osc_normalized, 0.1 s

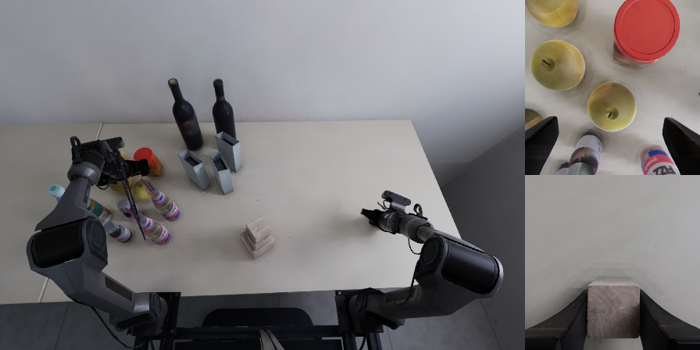R 274 -430 27, 34 -18 -92, -45 -89 0, 38. L 389 421 140, 23 7 -97, 27 -96 0, 99. Camera -3 9 861, 48 -3 -88, -1 -100 2

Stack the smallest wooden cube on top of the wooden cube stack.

[0.000, 0.006, 0.051, 0.000, 0.000, 0.000, 1.00, 0.000, 0.000, 0.000, 0.000, 0.000, 0.000, -1.00]
